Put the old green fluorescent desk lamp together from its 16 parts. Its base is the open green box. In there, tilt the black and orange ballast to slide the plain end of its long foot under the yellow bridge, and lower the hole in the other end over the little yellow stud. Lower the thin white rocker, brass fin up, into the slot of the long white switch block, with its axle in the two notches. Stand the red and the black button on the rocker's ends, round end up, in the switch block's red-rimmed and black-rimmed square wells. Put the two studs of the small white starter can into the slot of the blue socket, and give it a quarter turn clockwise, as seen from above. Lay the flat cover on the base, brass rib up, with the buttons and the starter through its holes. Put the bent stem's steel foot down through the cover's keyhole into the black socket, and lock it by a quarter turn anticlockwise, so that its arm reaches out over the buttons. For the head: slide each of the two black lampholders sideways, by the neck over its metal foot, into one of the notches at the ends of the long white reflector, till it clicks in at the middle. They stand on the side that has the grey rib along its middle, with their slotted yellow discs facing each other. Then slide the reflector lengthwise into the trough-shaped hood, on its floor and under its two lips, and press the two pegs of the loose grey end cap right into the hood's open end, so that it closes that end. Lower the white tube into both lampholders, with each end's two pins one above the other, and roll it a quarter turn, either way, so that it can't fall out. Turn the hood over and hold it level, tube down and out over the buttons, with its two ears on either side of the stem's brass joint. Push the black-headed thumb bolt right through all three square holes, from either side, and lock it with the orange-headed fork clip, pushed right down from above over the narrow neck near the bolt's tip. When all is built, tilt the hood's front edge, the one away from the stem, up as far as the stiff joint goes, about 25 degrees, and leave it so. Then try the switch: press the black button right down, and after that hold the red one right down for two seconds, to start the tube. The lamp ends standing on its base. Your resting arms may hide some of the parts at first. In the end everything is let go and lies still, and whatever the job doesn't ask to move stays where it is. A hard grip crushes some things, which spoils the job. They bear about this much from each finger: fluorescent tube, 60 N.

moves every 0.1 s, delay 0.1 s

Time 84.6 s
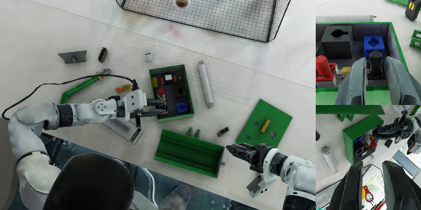C575 R545689276432562540428435477020e556643223 L506712308595527514515499401016e423676287

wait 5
L497498500
L494496499
L487489498
L482484495
L484462501496492502500
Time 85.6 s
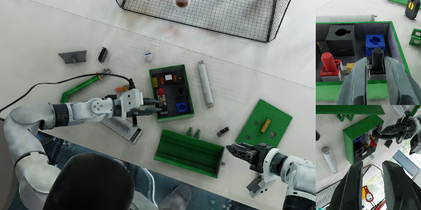C575 R545689276432562540428435477020e556643223 L501709308595527515515501401016e420671286

L489443506493483505500
L491435515490475508500
L490441519487472510500
L488460532485467512500
L486476541484464513500
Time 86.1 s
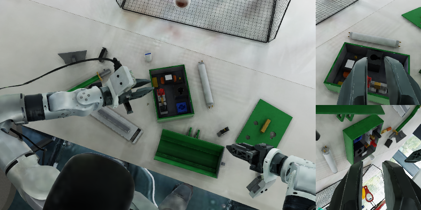C575 R545689276432562540428435477020e556643223 L496682319580539545550496414016e417658286

L486506550483462514500e534545522
L485517557486461513500
L484527558492463512500
L482545553493464512500
L486553539495471510500
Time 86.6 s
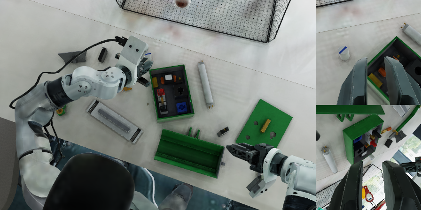C575 R545689276432562540428435477020e556643223 L494693339541564565587493452016e432669292

L487554529496476509500e531527497
L488541520498483507500e523523495
L492527514499489505500
L491510511501493503500
L496504505501497502500
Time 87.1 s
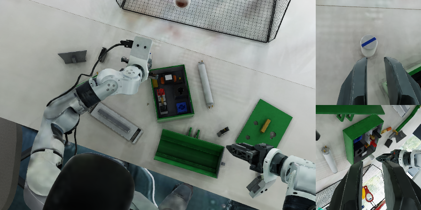C575 R545689276432562540428435477020e556643223 L491711347518571568597499474016e442676292

L498500502
hold
hold
hold
L500499501500500500524
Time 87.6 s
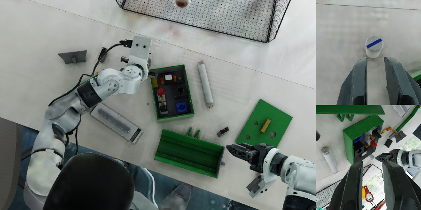C575 R545689276432562540428435477020e556643223 L490711347518571569597500475016e443677292

L500499500500500500524
L500499500500500500513
hold
hold
hold
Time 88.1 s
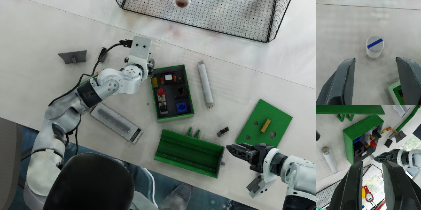C575 R545689276432562540428435477020e556643223 L491711347518571568597500475039e443677292

hold
L502506506
L503511510
L502515513
L500514511500500501500
L500511510
L500509508
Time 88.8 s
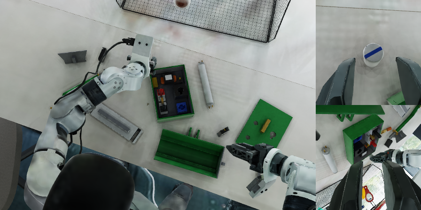C575 R545689276432562540428435477020e556643223 L492716351519571568597499474039e446676292

L500508507
L500508506
L500508506
L500508506
L499505505
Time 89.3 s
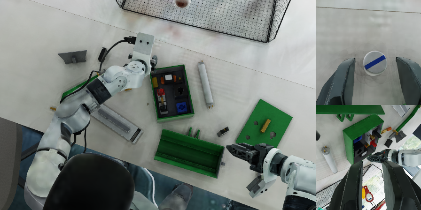C575 R545689276432562540428435477020e556643223 L493719353519571568597499474039e449676292

L499503503
L499502501
hold
hold
hold
L500501501500500501470
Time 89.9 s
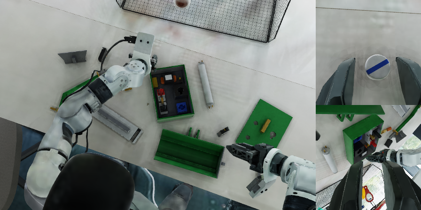C575 R545689276432562540428435477020e556643223 L492719354518571568597500474033e450675292

L500501501500500501470
L500500500500500501483
L500500499500500500490
L500500499500500500490
L500500499500500500490
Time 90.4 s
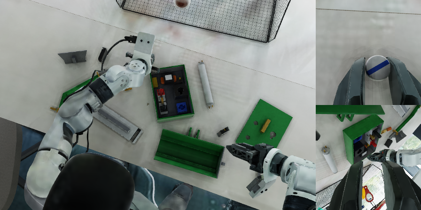C575 R545689276432562540428435477020e556643223 L493719354519571568597500474019e451675292

L499502500
hold
hold
hold
hold
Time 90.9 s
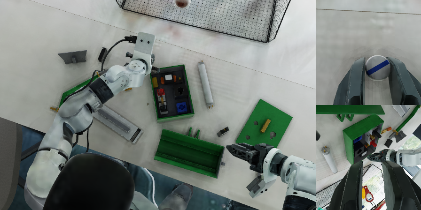C575 R545689276432562540428435477020e556643223 L492719354518571568597501474019e450675292

L500499500
L500497500
L500496499
L501494499
L501488500
L501483500
L511471487500502499490
L521463473500504499490
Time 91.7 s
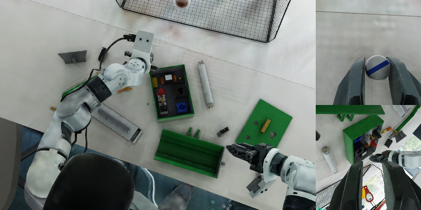C575 R545689276432562540428435477020e556643223 L493713352517571568597502474019e450675292

L530466459500505498490
L532475452500504498490
L533484449500504498490
L533487449500503498490e521521486
L532494450500503498490e525523481
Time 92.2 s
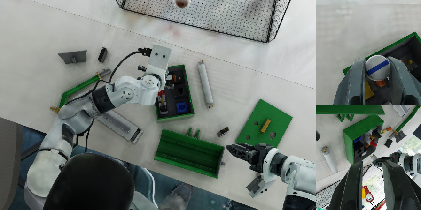C575 R545689276432562540428435477020e556643223 L508706330522572566595501468019e454679289

L532498451501503499490
L525502461
L522508465
L515511475
L510512484
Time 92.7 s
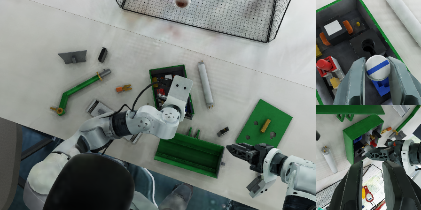C575 R545689276432562540428435477020e556643223 L518709314524571566594500466019e462685283

L504508493
L502504496
L502501498
L502501497
L502500498
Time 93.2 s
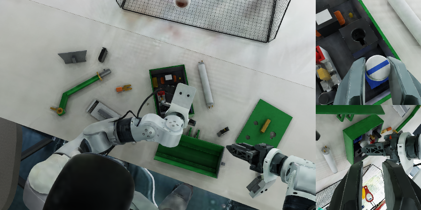C575 R545689276432562540428435477020e556643223 L519710313523571567594501467019e463687281

L502500497
L501500498
hold
hold
hold
hold
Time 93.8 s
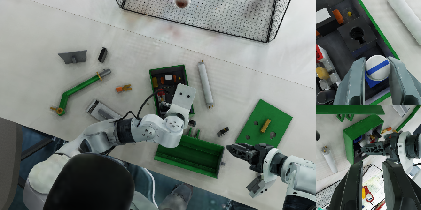C575 R545689276432562540428435477020e556643223 L519710313523571567594501467019e463687281

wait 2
L500502500
L500505501499500500490
L500507501
L499508501
L498506502
L498503502
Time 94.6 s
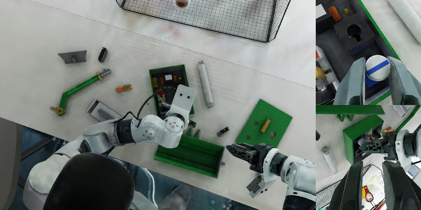C575 R545689276432562540428435477020e556643223 L519712313524571566594500466020e463687280

L498502502
L498501502
L498501502
L499501501
L499502501
L499503501
L500502500
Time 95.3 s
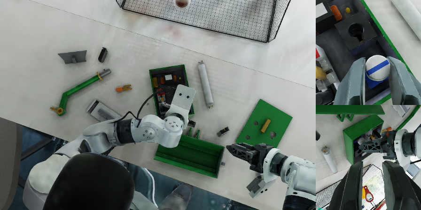C575 R545689276432562540428435477020e556643223 L519713313523571566594500466020e462688280

L499503500
L499503500
L499503499
L498503499
L497502499
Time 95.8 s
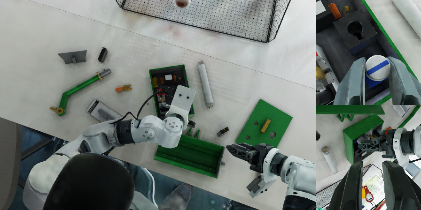C575 R545689276432562540428435477020e556643223 L519714313524571566594500466020e462688280

L497501500
L497501500
L498502501
L499502502
L500502501
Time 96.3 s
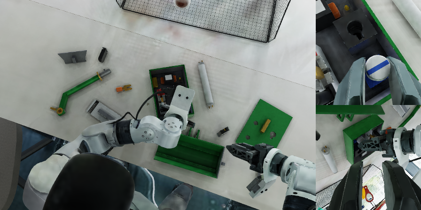C575 R545689276432562540428435477020e556643223 L519714313524571566594499466020e462688280

L501501500
L501500499
L501500497
L499500497
L498501497
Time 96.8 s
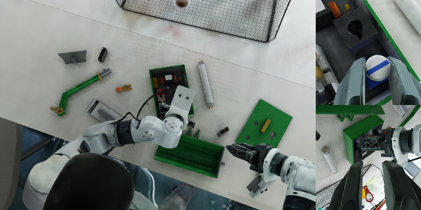C575 R545689276432562540428435477020e556643223 L519714313523571566594500467020e462688280

L497501498
L497501499
L500501500
L503502501
L502502501
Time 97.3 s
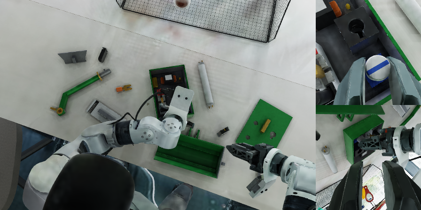C575 R545689276432562540428435477020e556643223 L519714313523571566594500466020e461689280

L501502500
hold
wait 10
L500501500499506500490
L500501500499512500490
L502501497499517500490
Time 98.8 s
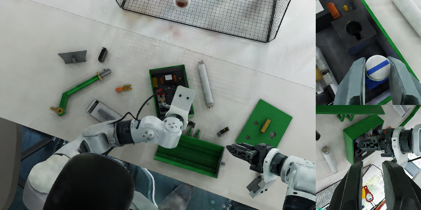C575 R545689276432562540428435477020e556643223 L519714313530571564591500458020e460688281

L501501497500518501490
L501500497500518501490
L501500496500518501490
L501500496499518500490
L502500496499519500490
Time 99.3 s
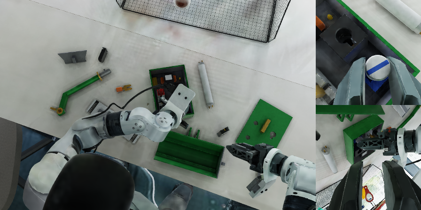C575 R545689276432562540428435477020e556643223 L520714313545571554577500436020e454685285

L501500496500519501490
L500500497500518501490
L500500497500512501490
L500500498500506501490
hold
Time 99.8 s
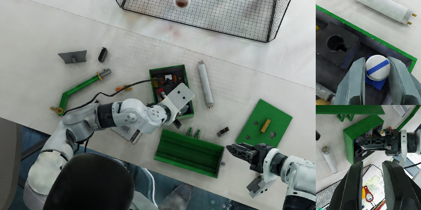C575 R545689276432562540428435477020e556643223 L521714312554571546564501423020e451683288

hold
hold
L499500500
L498500501500502500490
L499500501500504500490
L499500500500507500490
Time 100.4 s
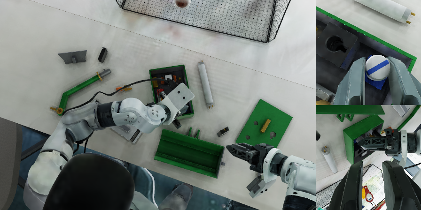C575 R545689276432562540428435477020e556643223 L520714312555571544562500421020e450682289

L499500500500508500490
L499500500500509500490
L499500500501509501490
L499500500501509501490
L499500500501509500490
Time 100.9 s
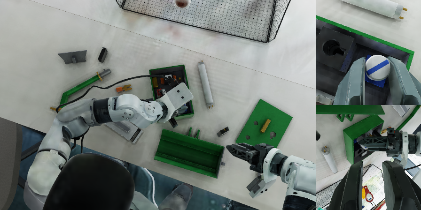C575 R545689276432562540428435477020e556643223 L521714311561571535550500413020e448680290

L499500500500509500490
L499499500501509500490
L499500501501508500490
L500500501501511500490
L500499501500514500490
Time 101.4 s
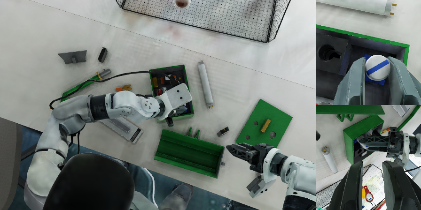C575 R545689276432562540428435477020e556643223 L521714310566571526536500407020e446677292

L500500501500510500490
L500500502500504500490
L500499502
L500499502
L500499502
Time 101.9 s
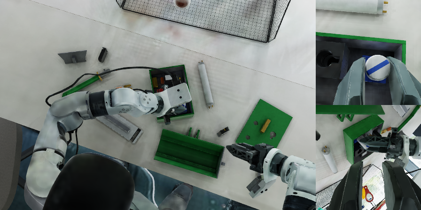C575 R545689276432562540428435477020e556643223 L521714310568571519528500404020e446674293

L500499502
L500499502
L500499502
hold
L500500501500506500490
L500499500500512500490
L501500500501517500490
L501500500501518500490
L501500500501519500490
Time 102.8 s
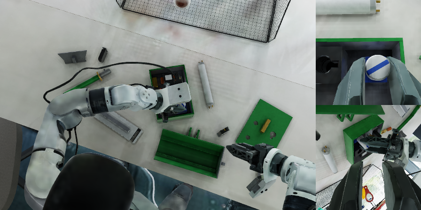C575 R545689276432562540428435477020e556643223 L521714310570571507511499401020e446672294

L500500499501519500490
L500500499501518500490
L500500499501518500490
L500500499501519500490
L500500499501519500490
